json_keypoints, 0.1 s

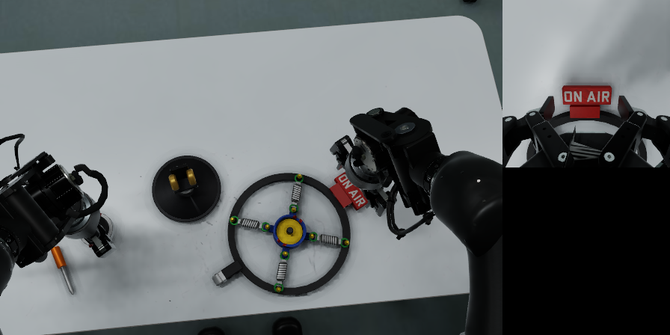R 396 -214 39, 1 -2 -100, -90 -44 0, 86. L 377 274 25, 0 0 -100, 86 50 0, 64. Camera 159 14 1044, 28 -4 -96, -13 -99 0
{"right": {"points": [394.8, -212.2, 159.3, 443.7, -191.1, 39.5, 348.9, -237.5, 39.1]}, "left": {"points": [377.7, 274.0, 144.8, 413.4, 294.9, 24.6, 341.2, 252.8, 24.9]}}

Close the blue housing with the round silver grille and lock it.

{"right": {"points": [394.8, -212.2, 159.1, 444.1, -190.8, 39.3, 348.3, -237.9, 39.0]}, "left": {"points": [380.1, 274.6, 171.1, 398.7, 285.1, 51.2, 362.2, 263.7, 51.1]}}
